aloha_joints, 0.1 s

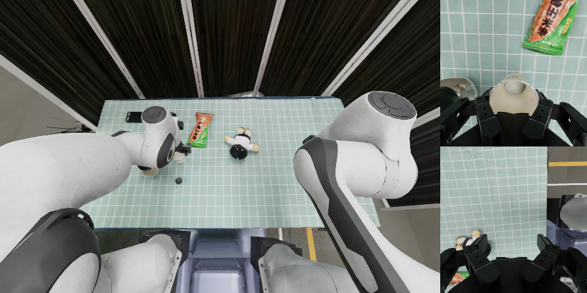R joints 0 -40 0 -154 0 112 44, 322 -250 307, -4 0 -100, -100 -1 4, 85. L joints 19 -1 -23 -155 1 154 -55, 408 220 108, 0 1 -100, 8 -100 -1, 63. Camera 142 10 876, 38 3 -93, 7 -100 0
[0.334, -0.016, -0.408, -2.699, 0.013, 2.683, -0.958, 0.74, -0.002, -0.699, -0.001, -2.692, 0.003, 1.953, 0.775, 1.00]

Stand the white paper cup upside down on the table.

[0.317, -0.096, -0.404, -2.700, -0.074, 2.608, -0.878, 0.74, -0.002, -0.699, -0.001, -2.692, 0.003, 1.953, 0.775, 1.00]
